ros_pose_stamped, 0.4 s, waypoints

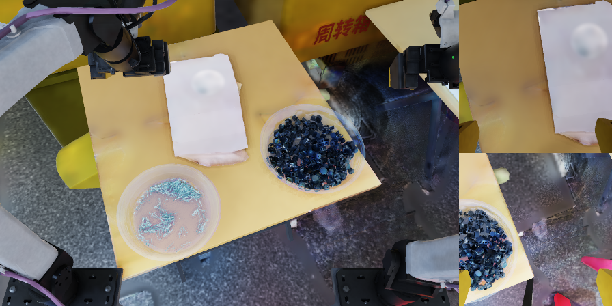R 313 -355 247, 45 0 -89, 0 -100 0, 92. L 368 177 221, 51 1 -86, 7 -100 3, 84. Camera -125 4 716, 52 -1 -86, 0 -100 1
right_pose: {position: {x: 0.3134, y: -0.3546, z: 0.2472}, orientation: {x: -0.973, y: 0.003, z: -0.231, w: 0.001}}
right_gripper: {position: 0.0925}
left_pose: {position: {x: 0.3681, y: 0.1772, z: 0.2207}, orientation: {x: 0.963, y: 0.037, z: 0.266, w: 0.003}}
left_gripper: {position: 0.0839}

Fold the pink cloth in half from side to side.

right_pose: {position: {x: 0.3136, y: -0.3545, z: 0.2474}, orientation: {x: -0.973, y: 0.002, z: -0.232, w: 0.001}}
right_gripper: {position: 0.0930}
left_pose: {position: {x: 0.3537, y: 0.2157, z: 0.2306}, orientation: {x: 0.971, y: 0.005, z: 0.239, w: 0.005}}
left_gripper: {position: 0.0901}
